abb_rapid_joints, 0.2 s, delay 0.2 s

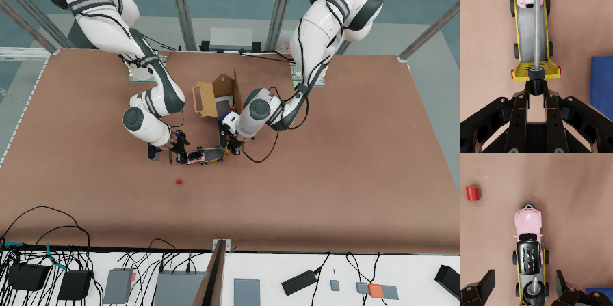R joints 31 28 -3 -103 21 135 94, 570 -166 136, -4 23 -97, -99 -16 0, 76. L joints -34 36 -7 -95 -11 140 50, 532 31 113, -1 -26 -97, -99 -13 4, 20. Camera 839 28 932, -32 0 -95, -2 100 1
T_ROB_R: MoveAbsJ [30.9,28.2,-3.2,-102.5,20.8,134.5,94.3], vmax, fine, tool0;
T_ROB_R: g_MoveTo 76.2;
T_ROB_L: MoveAbsJ [-33.5,36.2,-6.6,-95.2,-10.9,140.0,50.0], vmax, fine, tool0;
T_ROB_L: g_MoveTo 20.0;

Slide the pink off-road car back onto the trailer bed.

T_ROB_R: g_MoveTo 76.1;
T_ROB_L: MoveAbsJ [-37.3,39.7,-2.9,-88.9,-6.3,135.4,44.5], vmax, fine, tool0;
T_ROB_L: g_MoveTo 0.0;
